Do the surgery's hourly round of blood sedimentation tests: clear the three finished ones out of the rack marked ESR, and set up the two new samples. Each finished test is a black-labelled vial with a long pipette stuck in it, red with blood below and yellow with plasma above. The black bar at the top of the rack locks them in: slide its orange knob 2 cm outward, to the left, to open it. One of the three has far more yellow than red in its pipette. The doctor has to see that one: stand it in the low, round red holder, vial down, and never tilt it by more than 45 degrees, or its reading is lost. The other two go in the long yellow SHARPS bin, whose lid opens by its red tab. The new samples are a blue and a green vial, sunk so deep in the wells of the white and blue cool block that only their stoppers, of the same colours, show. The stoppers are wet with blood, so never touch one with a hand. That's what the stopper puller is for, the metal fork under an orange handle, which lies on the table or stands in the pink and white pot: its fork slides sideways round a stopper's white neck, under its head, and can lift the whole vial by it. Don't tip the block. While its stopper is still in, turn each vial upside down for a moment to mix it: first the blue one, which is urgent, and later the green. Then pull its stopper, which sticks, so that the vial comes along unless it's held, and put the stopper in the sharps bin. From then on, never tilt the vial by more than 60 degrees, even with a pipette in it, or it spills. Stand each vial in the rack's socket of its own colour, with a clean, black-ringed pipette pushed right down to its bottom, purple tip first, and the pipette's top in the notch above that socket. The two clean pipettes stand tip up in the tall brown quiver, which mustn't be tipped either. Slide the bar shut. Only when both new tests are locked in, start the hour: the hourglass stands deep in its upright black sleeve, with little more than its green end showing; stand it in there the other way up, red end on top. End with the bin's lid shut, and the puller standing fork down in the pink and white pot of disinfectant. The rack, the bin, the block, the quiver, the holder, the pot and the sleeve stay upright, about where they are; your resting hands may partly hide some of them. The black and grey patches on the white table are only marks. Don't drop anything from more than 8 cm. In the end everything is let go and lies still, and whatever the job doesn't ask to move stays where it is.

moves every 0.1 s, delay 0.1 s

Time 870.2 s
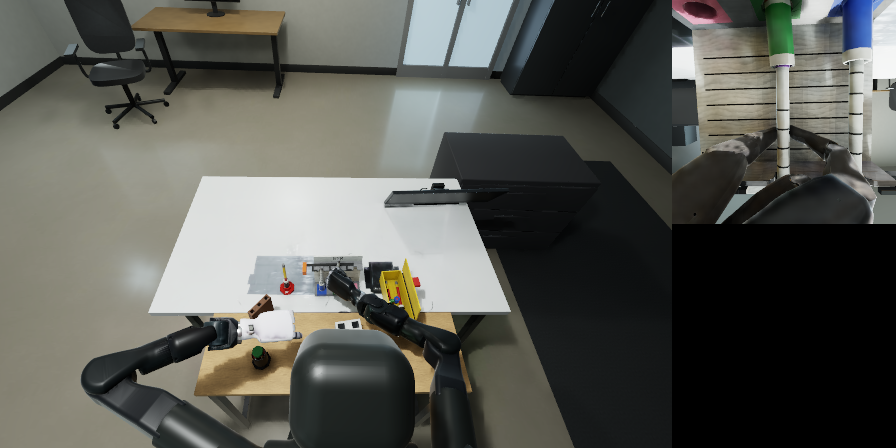C548 R503758416501530595400496502008e575730334 L467727341534594499594466498030e377688303

R504535492494500496500
R502521496497501499500
R502514499e497511494
R502510498e498509495
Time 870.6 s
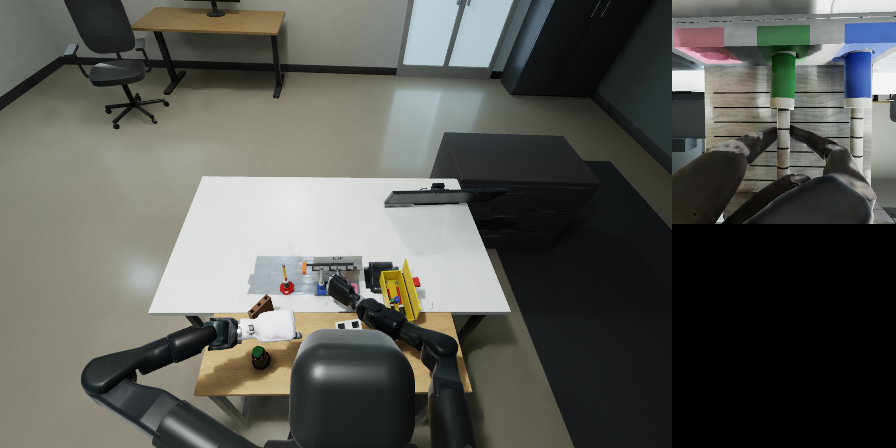C548 R503768415502534594400500502008e574733332 L467727341534594499594466498030e377688303

R502509498
R502506499
R502505498
R502505498
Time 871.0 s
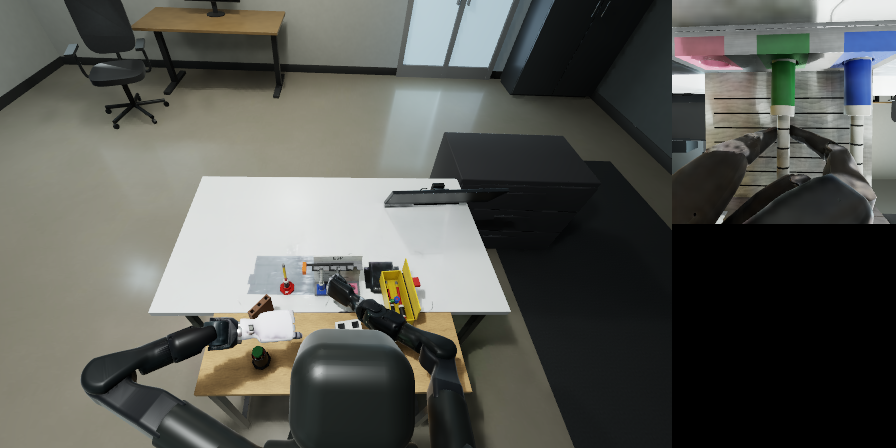C548 R504769414503535594400499503008e573735332 L467727341534594499594466498030e377688303

R503505499
R502504499
R501503499
R501503499
R501502499
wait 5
R500501500500499499527
R500501500500499499527
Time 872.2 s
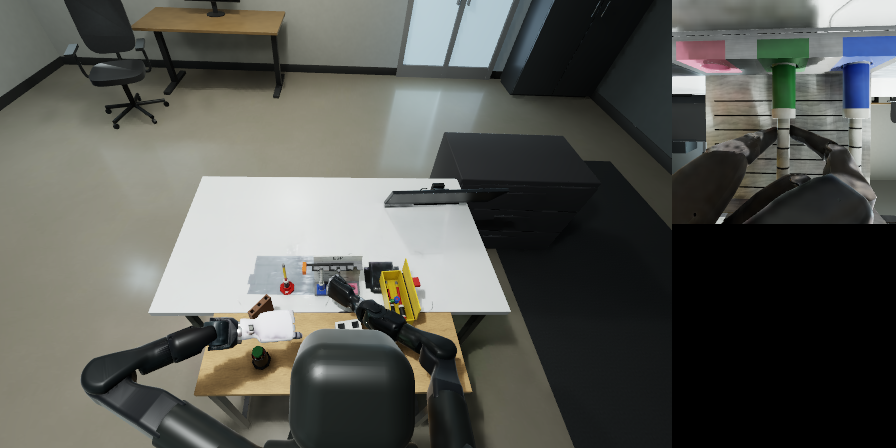C548 R503770414502536593400500503013e573735331 L467727341534594499594466498030e377688303

R500499501500500500513
R499493503
R499493503
R499495502
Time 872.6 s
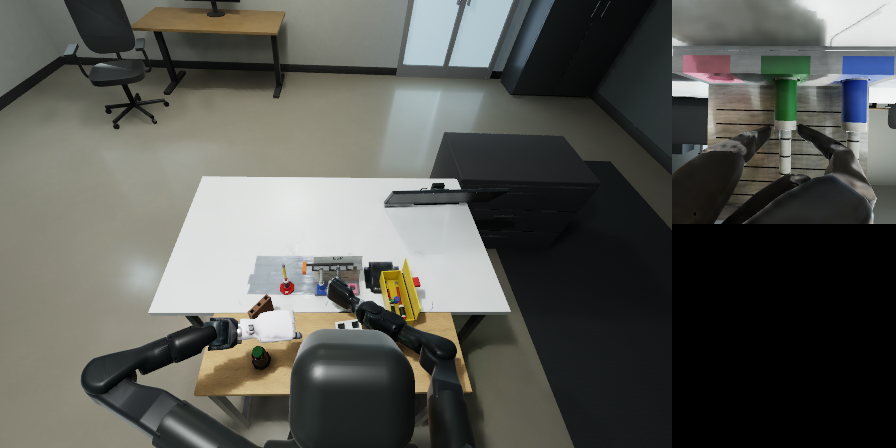C548 R504771413502537593400501502023e573735331 L467727341534594499594466498030e377688303

R500496502
R500497501
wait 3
R500498495
R501496491
R502496489
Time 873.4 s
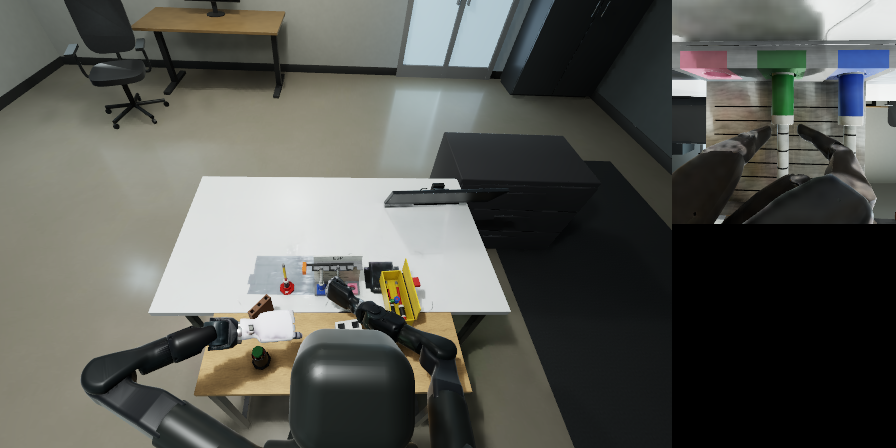C548 R503770412502536593400500502023e574735331 L467727341534594499594466498030e377688303

R505498494
R504500495
R503500494
R502500492
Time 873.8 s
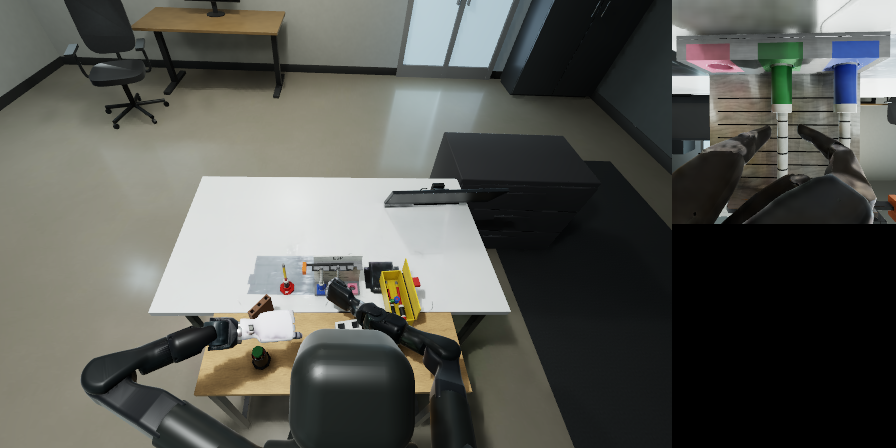C548 R503768409501536593400499502023e576735330 L467727341534594499594466498030e377688303

R503500492e506506495
R503500493e506506494
R503502495
R503503498
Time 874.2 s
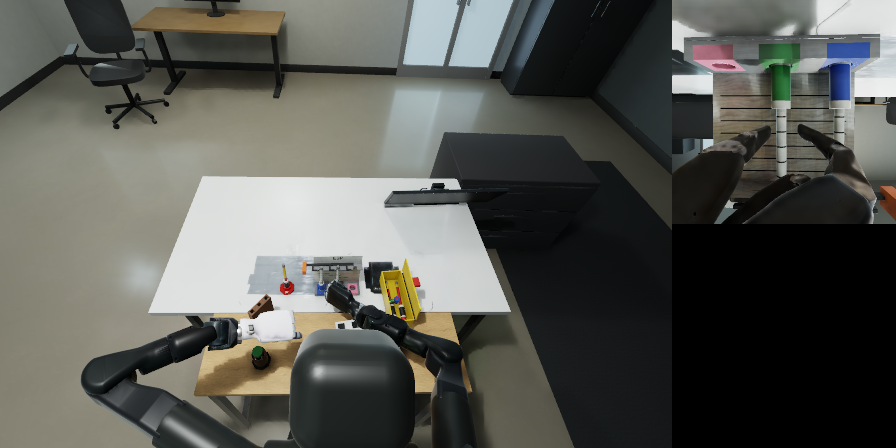C548 R502767407501536593400499501023e577736329 L467727341534594499594466498030e377688303

R503502500
R503501500
R503501500
R503501501
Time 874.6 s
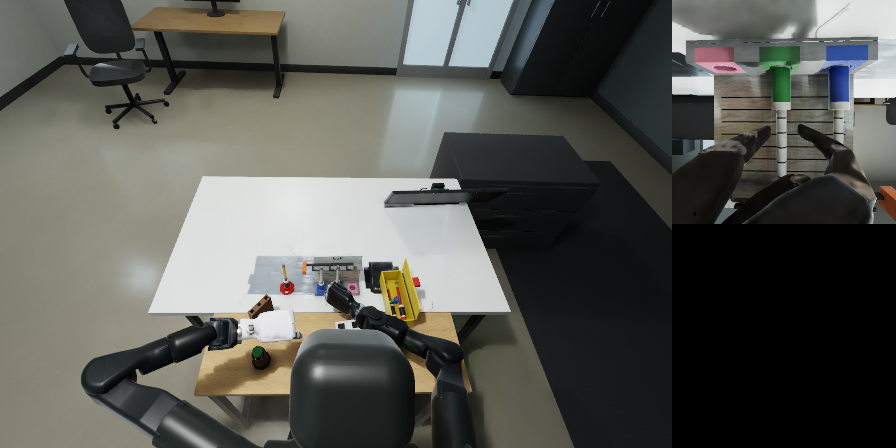C548 R503767406501536593400499502023e578736329 L467727341534594499594466498030e377688303

R502501500
hold
hold
hold
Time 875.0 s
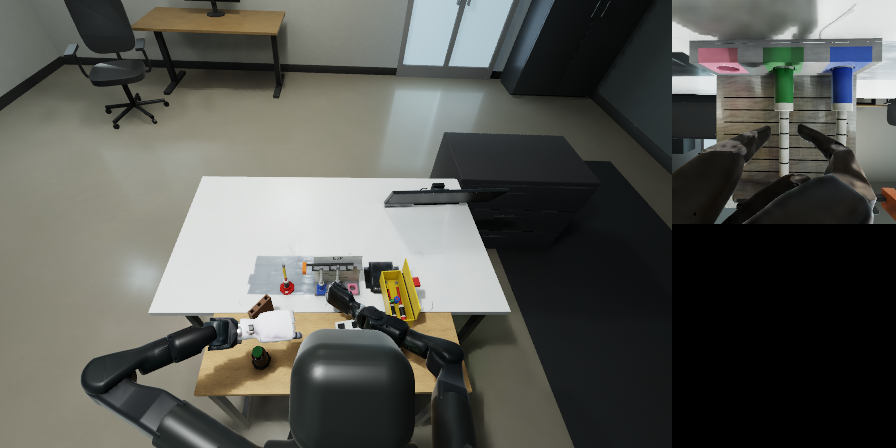C548 R503768407502536593400500502023e579736329 L467727341534594499594466498030e377688304

hold
R502495492 L501503515503499502496
R505489485500501502500 L501506530508497503500
R506486480500500503500 L503507537510496504500
R515483483499500506513 L503508536509497504500
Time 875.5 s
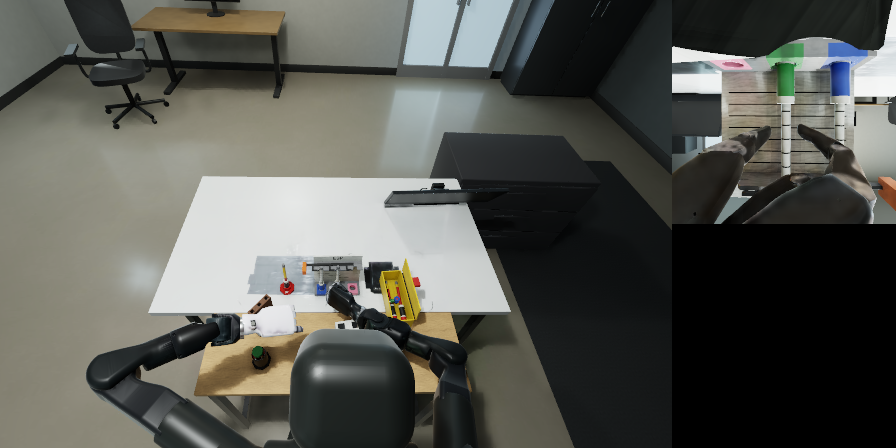C548 R504764402502536593400498502024e583736327 L467728349531595508595469498030e379689307

R524479487499501508513 L503508536509498504500
R530477491499502508508 L503507536510497504500e512499520
R531477492498502508500 L503507535510498504500e513497520
R531476491498501509500 L503506534510499505500
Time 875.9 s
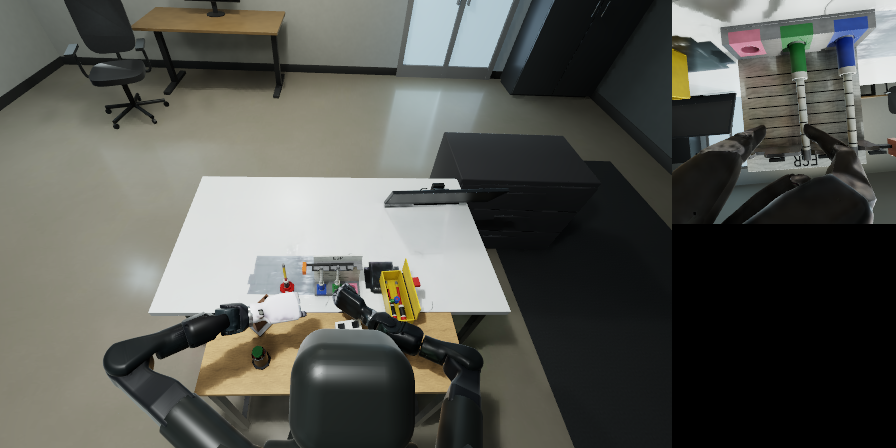C548 R512756397498538593401487503034e592735323 L468732363525594523597474498030e383691314

R531475491499501509500 L503506536510498505500
R522485494500501506500 L503504522506499503500
R521486494500500506500e519501485 L503505521505500503500
R523481491498500509500e522501482 L502506529508500505500
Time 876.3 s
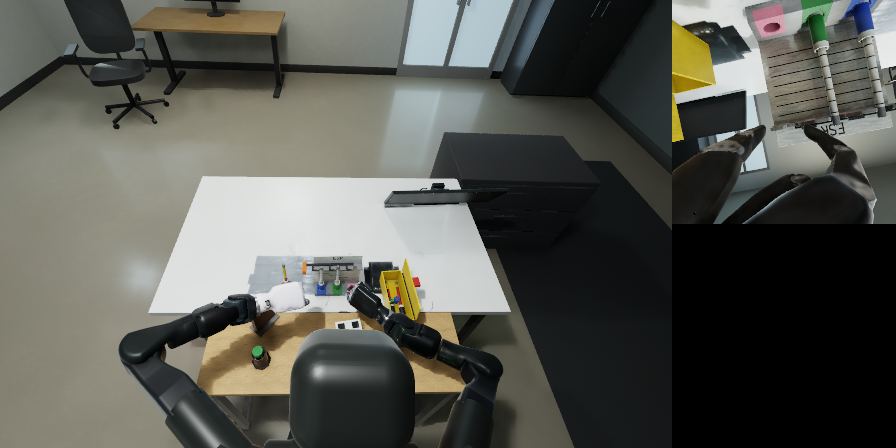C548 R521748394496538592403478505034e602732318 L469734374520592534598480497030e388691320

R528477489498500510500 L502508535510499506500e517498520
R521487494499501506500 L504505521506500504500e512494514
R523487494499501506500 L503504522506500505500
R525483492498501510500 L503504530509501506500
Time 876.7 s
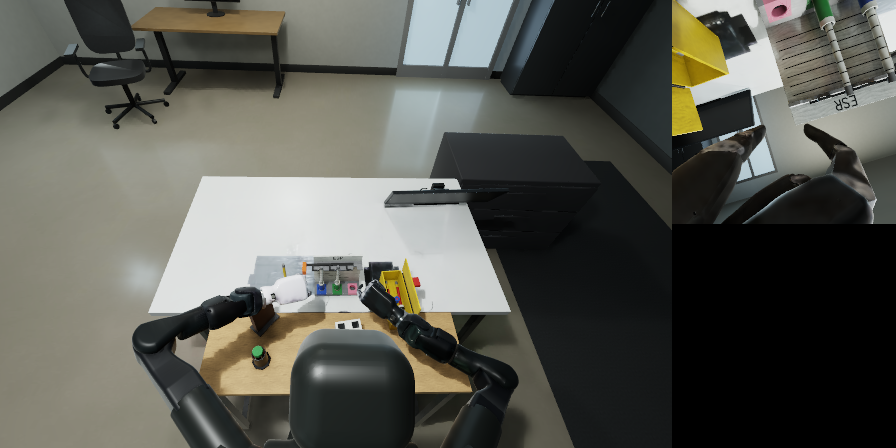C548 R529741391492540591406467506034e609732312 L469736385514589544599487496030e393692325

R531477491499501512500e522499476 L502507535510500506500
R523487495499501507500e514503482 L503505521506500504500
R523492494498501508500 L503506522506500504500
R525489492497500512500 L503507530509501506500
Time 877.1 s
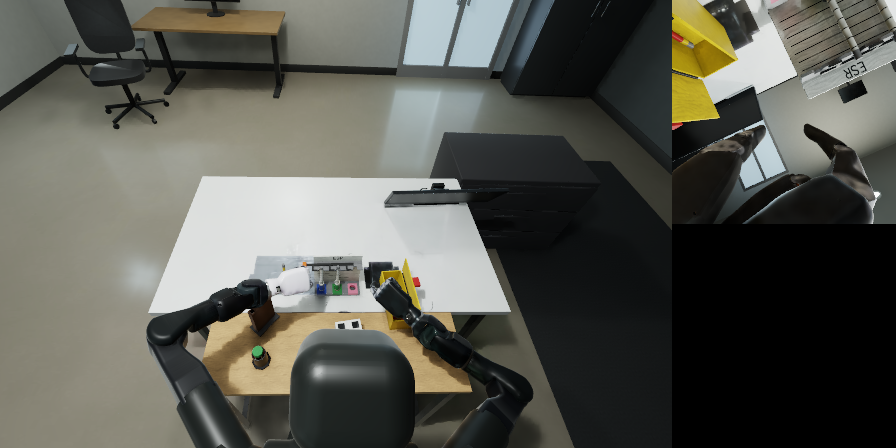C548 R538734389489539591410457507034e615731306 L470738395508585552600493495030e398693329

R528487492498501512500 L503508533510501507500
R535487496498503513500 L504506518505501504500
R537489495497502516500 L503502506
R528495497498502511500e508508478
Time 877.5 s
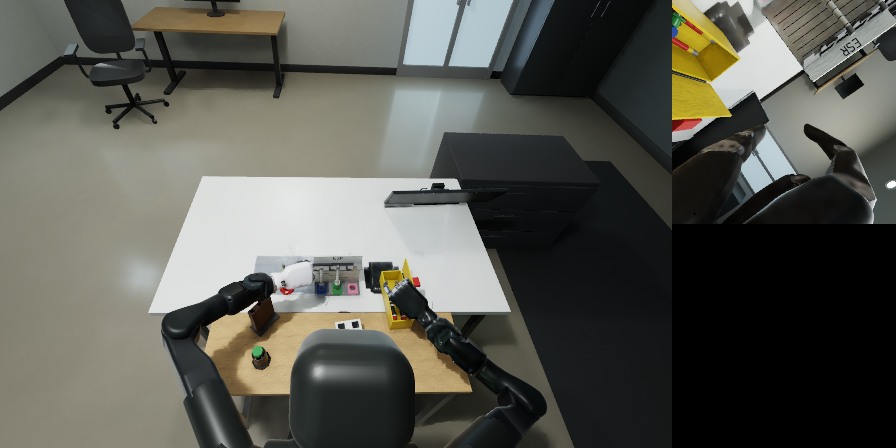C548 R547729385481539590420440508034e619731298 L471740404504580560600500494030e403695333

R529500499497503511500e504512478 Le502494502
R530499497496502517500 Le502494501
R530505499496502520500
R529511501496502519500
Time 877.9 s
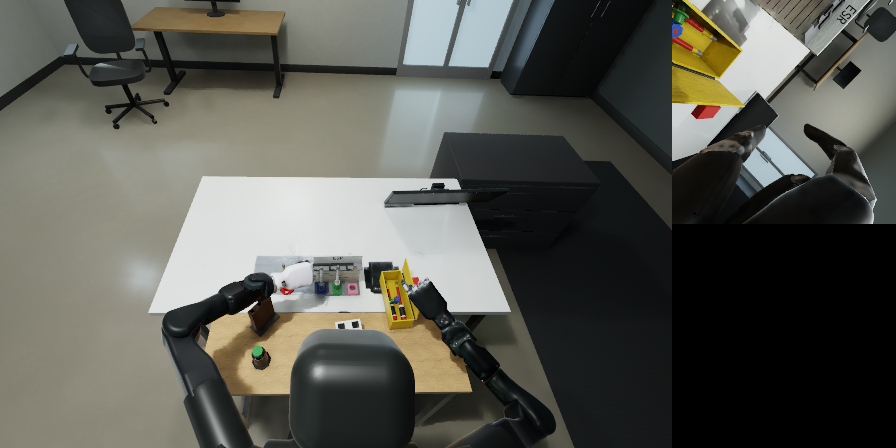C548 R559725384474536590436424512034e622735289 L471740404503579561600501493030e403694334

R526517504496502520500
R523520506496502520500
R519526508495502520500
R517529509495502520500
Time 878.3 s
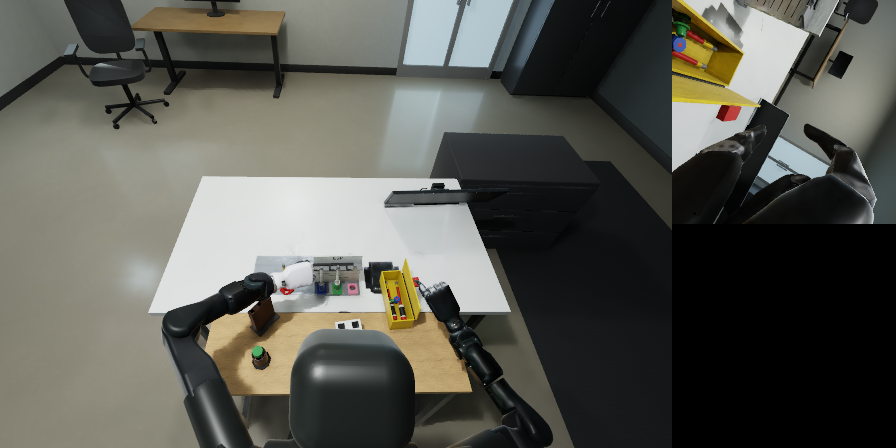C548 R569731386467532589458411517034e619741285 L471740404504579561600501494030e403694334

R514530511496502520500
R511527511497502518500
R506520509498501514500
R504516507499501511500
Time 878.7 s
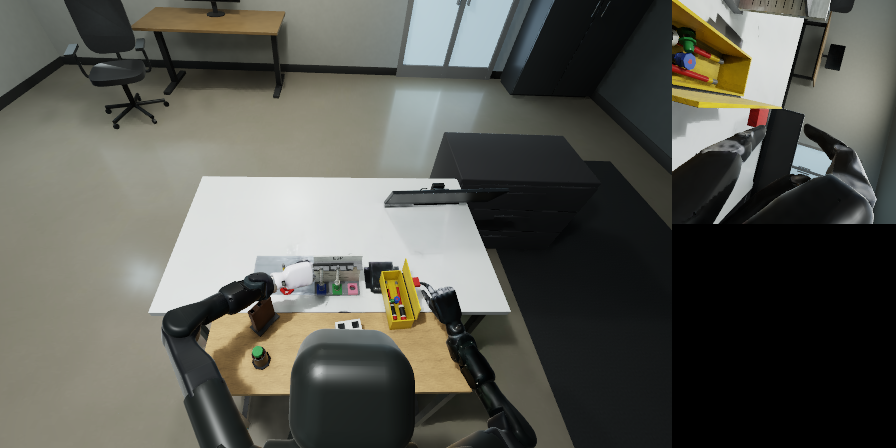C548 R574741389462528588479404521034e613748286 L471740404503579561600501494030e403694334

R503513507499501509500
R502511506499501508500
R501507505500500506500
R500505505500500505500e497499507
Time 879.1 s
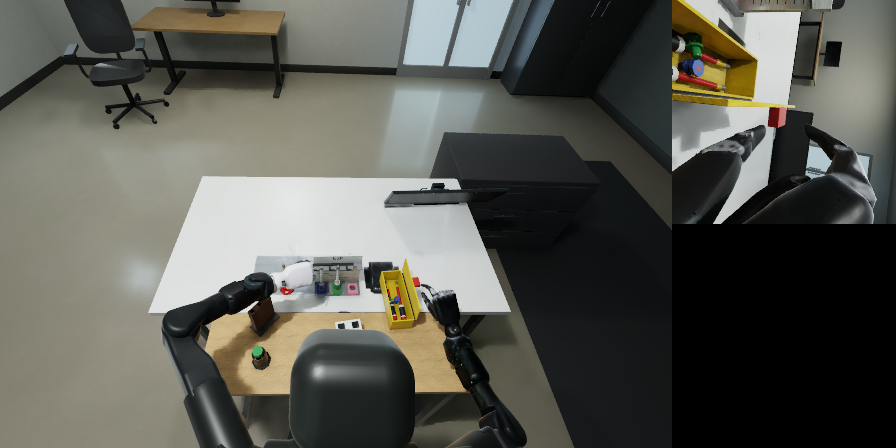C548 R575746391460526588488403523034e610751287 L471740404503579561600501494030e404694334

R500505505500501505500e498498507
R500506504500500504500
R502505504500501505500
R501503503500501504500
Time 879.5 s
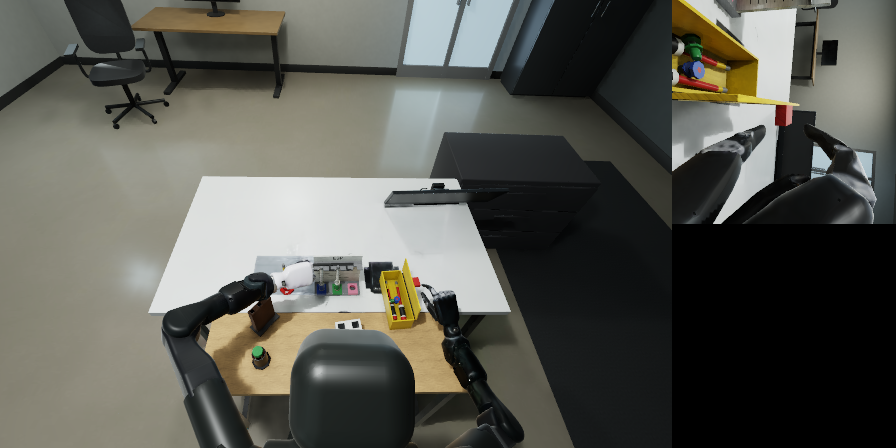C548 R577749392460524588493403523034e609751289 L471740404504579561600501494030e404694334

R498501502
R498498501
R498498501
R499498501
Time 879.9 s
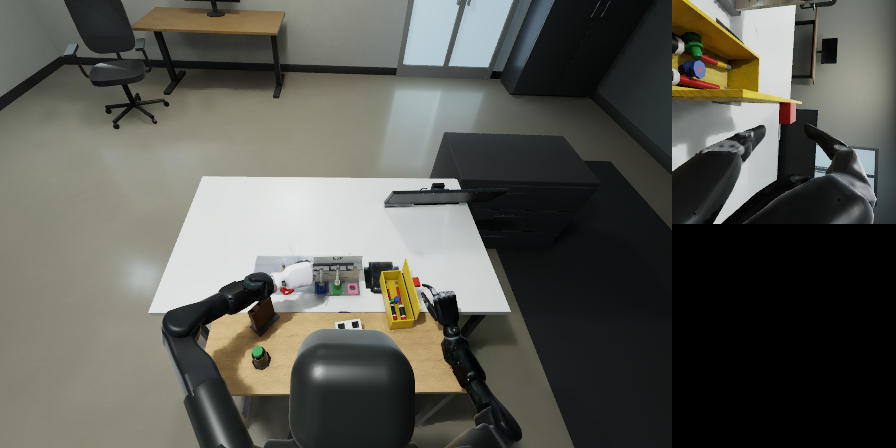C548 R577749393460524588495403524034e608751289 L471740404504579561600501494030e404694334

R499498500
hold
hold
hold
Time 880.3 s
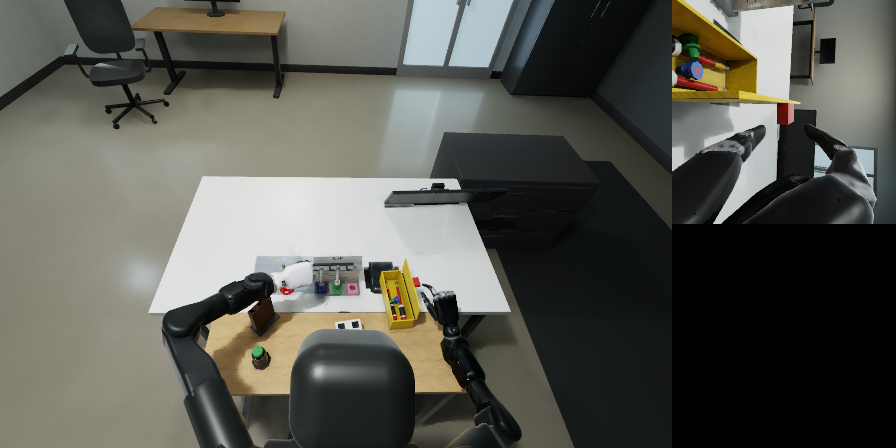C548 R577749393459523588496403523034e607752290 L471740404504579561600500494030e404694334

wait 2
R496502507 L500506504
R492503514 L500511509
R489503518 L501514511
R487501518 L501517511
R491500512 L500512507
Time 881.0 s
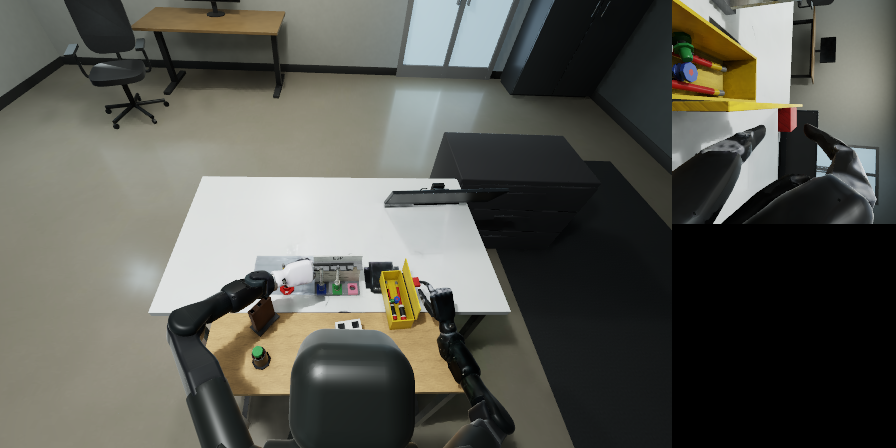C548 R574751398460523589496403523034e605752294 L471743408504579561600499494030e406696335

R494499505 L500507502
R498499501501499500469 L500503499501500500479
R499500500500499499469 L500502499501500500479
R500500500500500499488 L500503499500500501493
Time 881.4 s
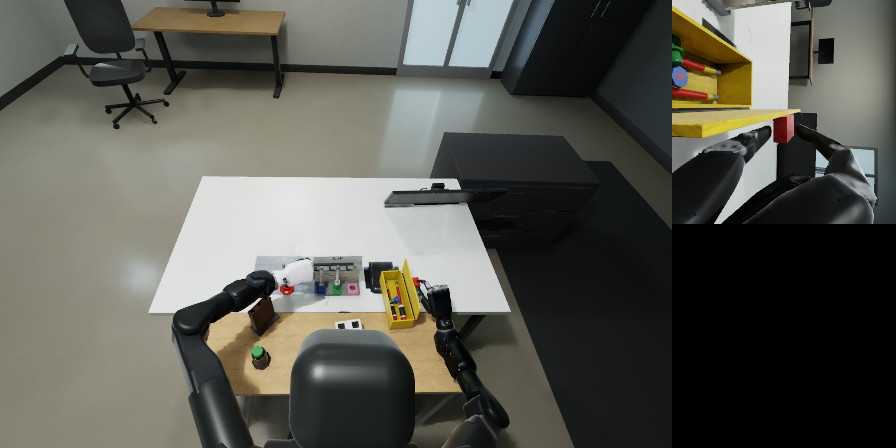C548 R573750400459522589497403523012e603752296 L471744409504579561600499494013e407697336

R500500500 L499502499
L499501500
hold
hold
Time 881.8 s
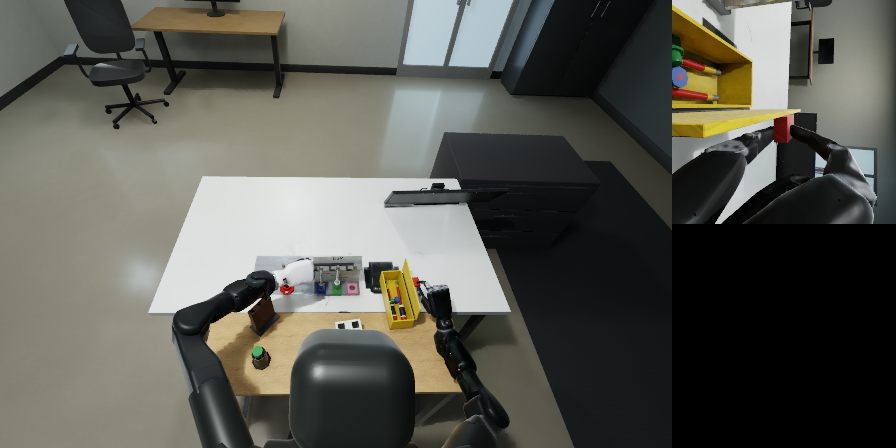C548 R573750400459522589496403522012e603752296 L471744409504579562600499494013e407697336

hold
R495500500501500491500
R490499499502500483500
R486500498501500480500 L504500500
R486500498501500480500 L507500501
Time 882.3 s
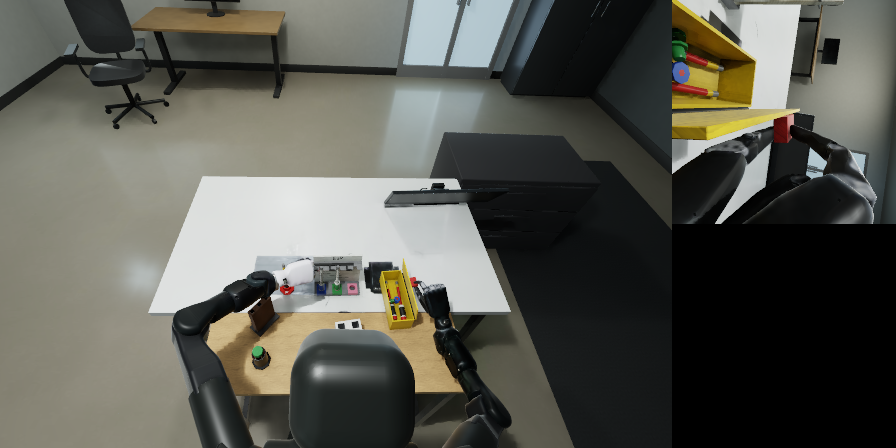C548 R569750399464527589479404520012e605750296 L471744409504578562600500494013e408697336

R486501498501499480500 L510500501
R486502498502499480500 L512500500
R486503498502499480500 L512500500
R486503498502500480500 L512500500
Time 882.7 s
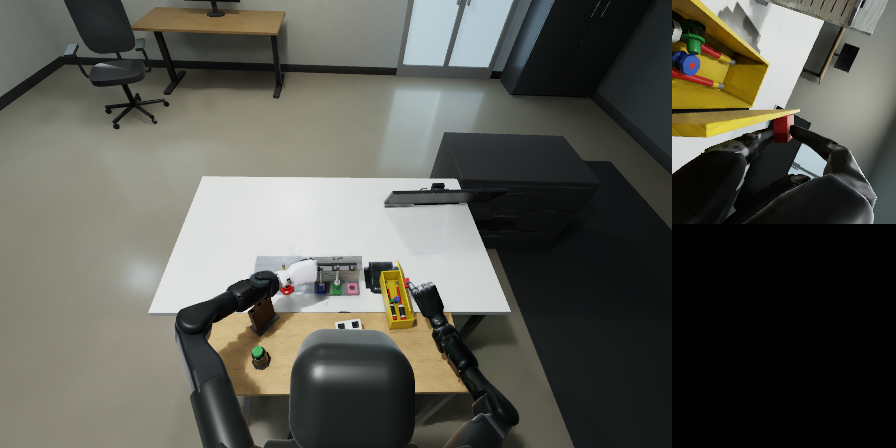C548 R563751399473534590453414518012e608747297 L475744409504578562600500494013e409698337

R487504499501500480500 L508500499
R487504499501500480500 L505500499
R488505499502500480500 L503500499
R489506499502500481500 L503500499
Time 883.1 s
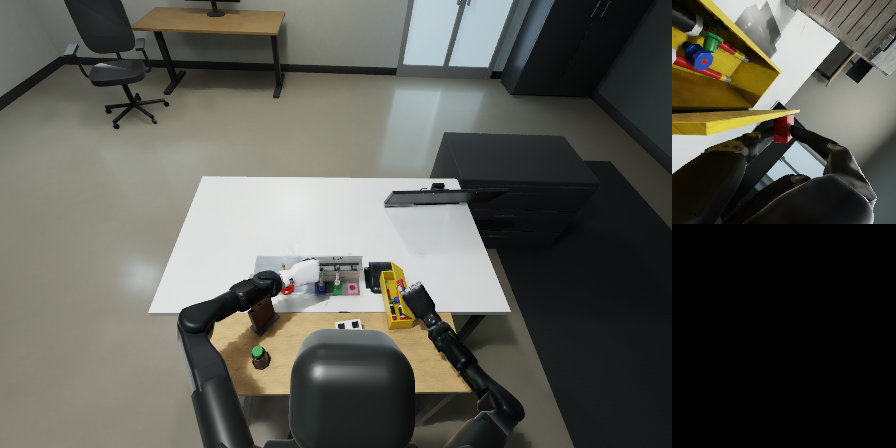C548 R558754398484539591430431517012e611743299 L476744409503578562600500495013e410698338

R489506499502499481500 L503500499
R490507499502500480500 L503500499
R490508499502500480500e499498504 L503500500
R490508499502499481500e497500504 L502500500
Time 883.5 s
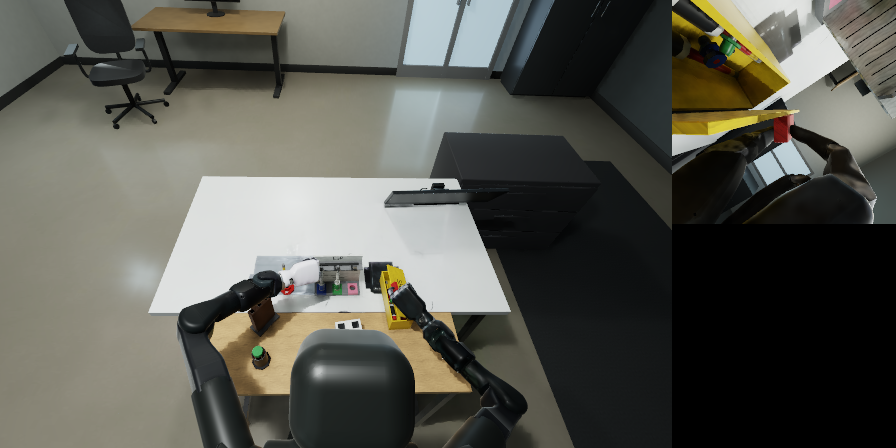C548 R554758398495540592413454515012e612740301 L476744409503578562600500495013e410698338

R491509499502500482500 L503500499
R491510500502500481500 L502500499
R494505500501500489500
R494504500501499491500
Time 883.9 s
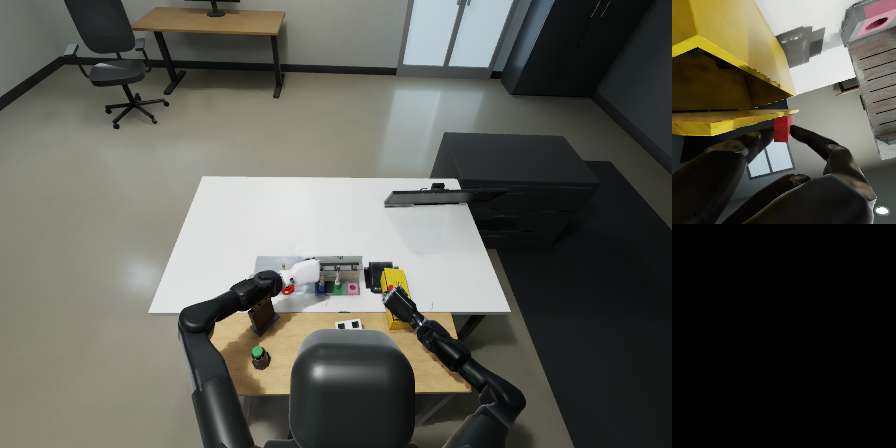C548 R552762398505539592405474516012e611739303 L476744410503578562600500495013e410698338

R494505500502499488500
R494506500502499488500
R496502500501500493500e497501503
R496502500501500494500
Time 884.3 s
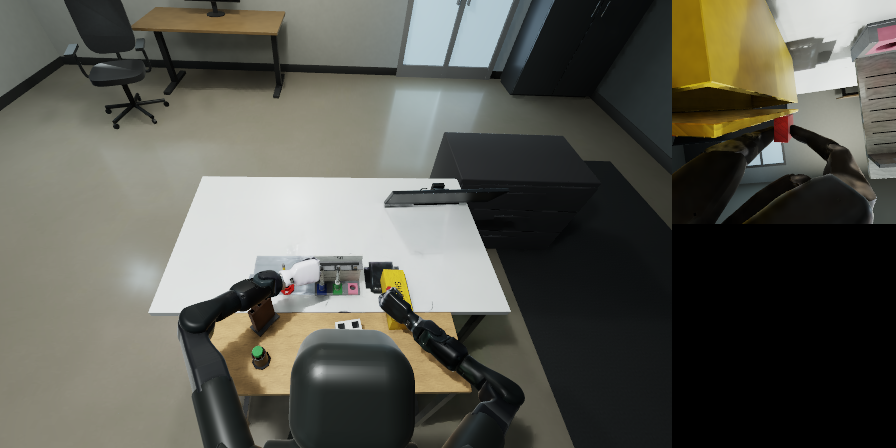C548 R551764398510536593402489514012e611738305 L476744410503578562600500495013e410698338

R497504500501500492500
R497506500501500491500
R497505501501500490500
R498502501501500494500
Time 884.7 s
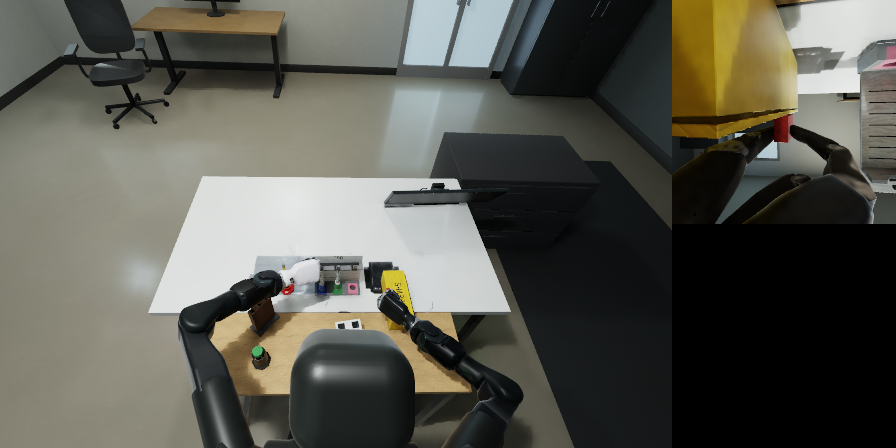C548 R550766397514533593401501515012e610737306 L476744410503578562600500495013e410698338

hold
hold
hold
R499499501500500500525 L500500500500500500512
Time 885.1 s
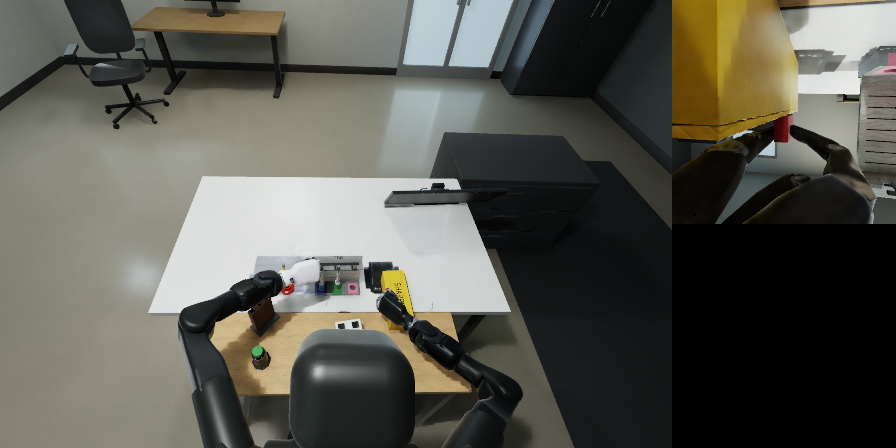C548 R550766398514533593401502514012e610737306 L476744410503578562600500495013e410698338

R499499501500500500525 L500500500500500500512
R499500500500500500514 L500500500500500500507
R500501500500500500505
hold
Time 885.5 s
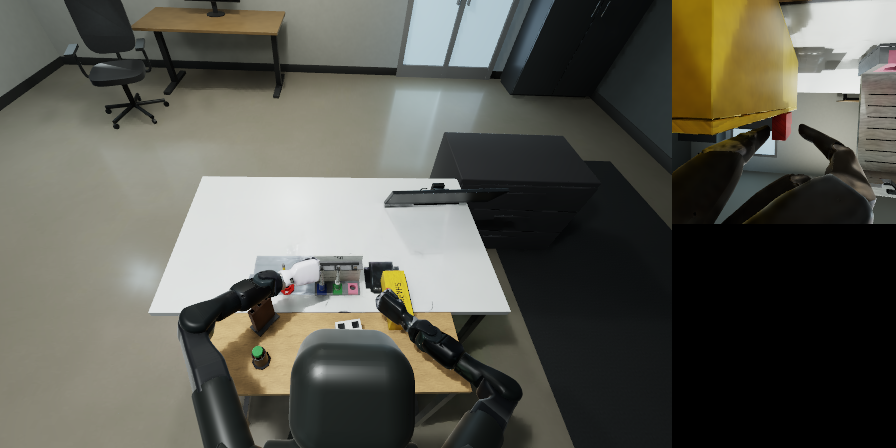C548 R550766398514533593401502514026e610737306 L476744410503578562600500495014e410697338

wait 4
R498496486499500501500 L498490489
R496493473 L496480478499499500500
R497495476 L496480481
R495495478496495502530 L491483480500500499540
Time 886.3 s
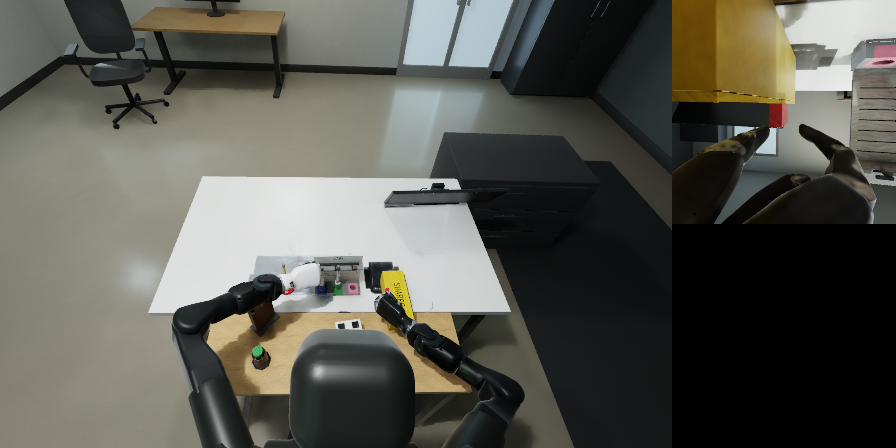C548 R546763392512532594401500513026e612736305 L477741402504580560600500493015e406695335

R494493478494493503530 L485490473498498499540
R492488477495491504515 L482492468497498499522
R490488478495491504505 L481494468497498500508
R491489480494491504500 L481495468497498500500
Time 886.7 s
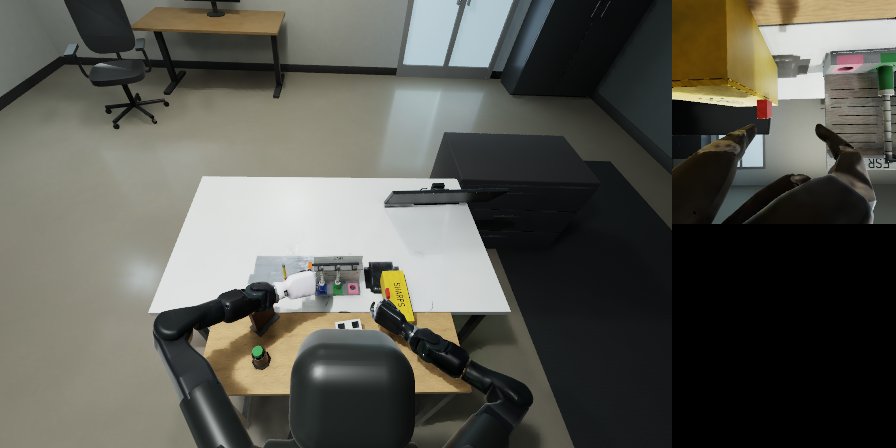C548 R542761383501541591400496503054e615734302 L472740391503583556600501494054e398691330

R490489481494491504500 L481496467497498499500
R495491489497494503500 L486496480
R495490490498494503500 L484499480497498499500
R492491485495492504500 L483500475496498500500
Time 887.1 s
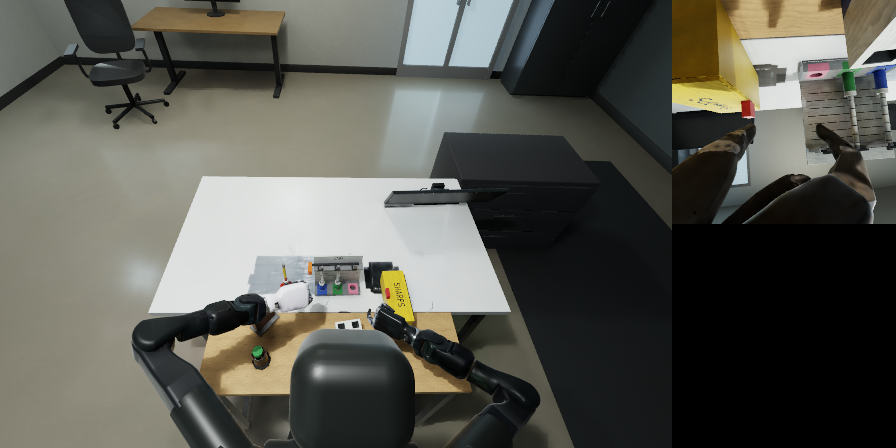C548 R538759377489547588401490494054e617731302 L468738380503585553600499494054e391689322

R490489482494491504500 L479501468496498500500
R495491489497495503500 L484501480498498500500
R494490489498494503500 L483503480497498500500
R490491484495492504500e505483505 L481504475496497500500
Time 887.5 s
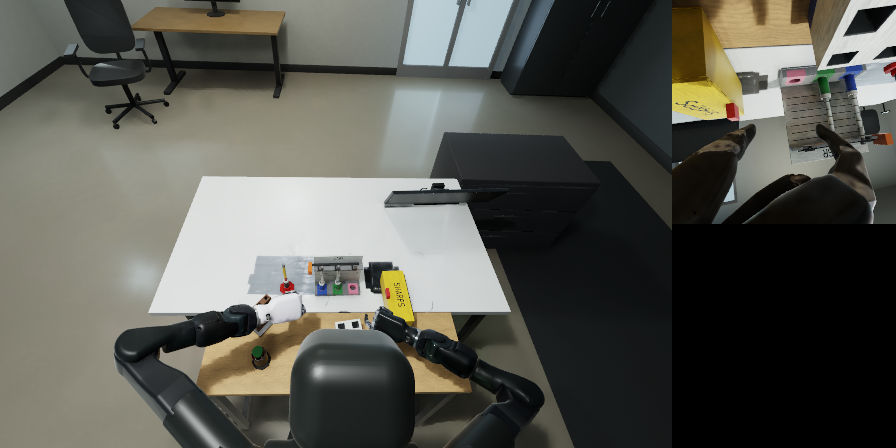C548 R534756372480551583402484486054e619729302 L463739371503587549600500494054e386687317

R489489482494491505500e506481507 L478506468495497500500
R495491490498494502500 L483504480497498500500
R495490491498494502500 L482506483496498500500
R491491485495492504500 L479509478495498500500
